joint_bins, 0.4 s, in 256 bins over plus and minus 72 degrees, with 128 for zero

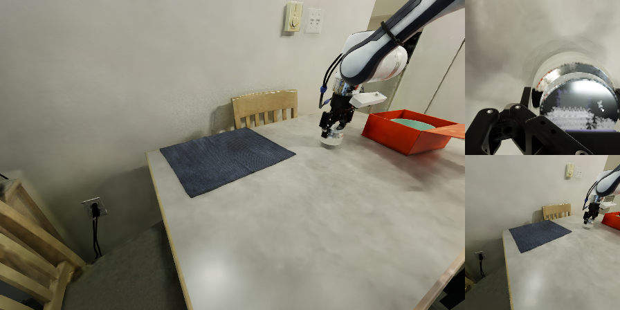R joints 1 41 -5 -100 5 142 -5, 666 -46 44, 1 0 -100, 7 100 0, 82. Camera 263 633 363, 75 -41 -52, -49 -87 -1

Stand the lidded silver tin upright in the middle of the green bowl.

119 112 125 118 128 122 119 118
